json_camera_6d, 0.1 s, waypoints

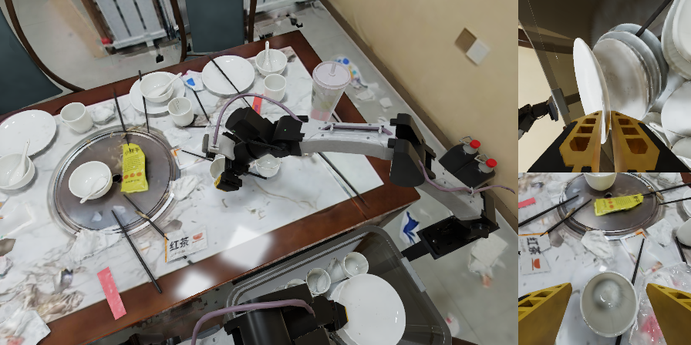R -108 -17 809, -72 32 61, -1 -89 45, 94. L 212 372 780, 80 21 56, -59 42 69, 9. Camera 1100, 0 -47 -88
{"right": {"position": [-0.108, -0.017, 0.809], "rotation": [-0.693, -0.319, -0.647, -0.012, -0.891, 0.453], "gripper": 0.094}, "left": {"position": [0.212, 0.372, 0.780], "rotation": [0.093, 0.883, -0.459, -0.589, 0.421, 0.690], "gripper": 0.009}}

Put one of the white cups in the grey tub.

{"right": {"position": [-0.107, -0.003, 0.834], "rotation": [-0.710, -0.330, -0.622, 0.009, -0.887, 0.461], "gripper": 0.094}, "left": {"position": [0.210, 0.386, 0.801], "rotation": [0.111, 0.880, -0.463, -0.600, 0.430, 0.674], "gripper": 0.000}}
